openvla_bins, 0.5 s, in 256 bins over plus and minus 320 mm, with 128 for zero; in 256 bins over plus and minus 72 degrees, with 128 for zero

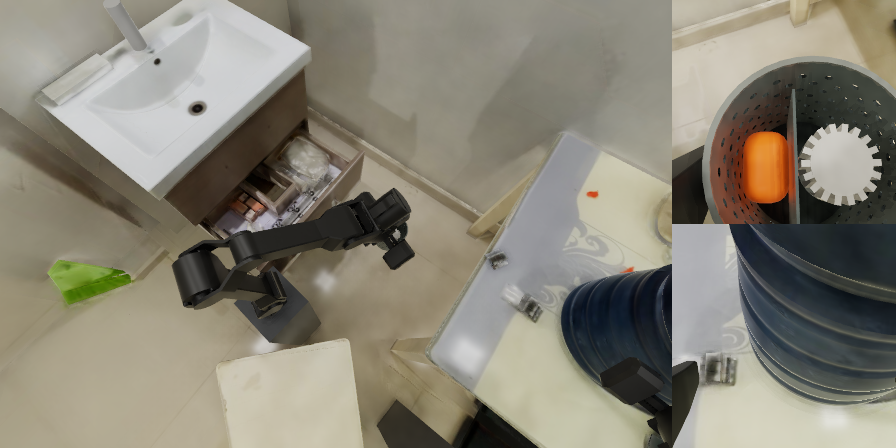R 518 257 491, 50 -25 83, 74 62 -25, 86. L 135 15 764, 50 2 87, 53 79 -32, 73. Camera 1196, 0 -38 -93

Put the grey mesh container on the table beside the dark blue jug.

128 128 128 128 128 128 254 167 163 109 128 141 160 186
